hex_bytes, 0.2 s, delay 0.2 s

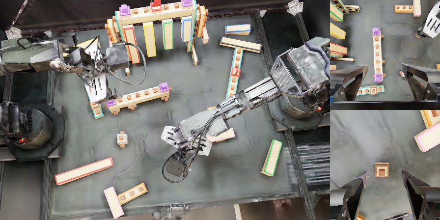R 57 860 171, 2 100 1, 93 -2 -36, 63. L -146 666 303, 46 88 10, 22 0 -97, 63. Camera 910, -1 95 32, 100 1 0

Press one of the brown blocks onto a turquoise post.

8038087F5800800800000800800800800800800000
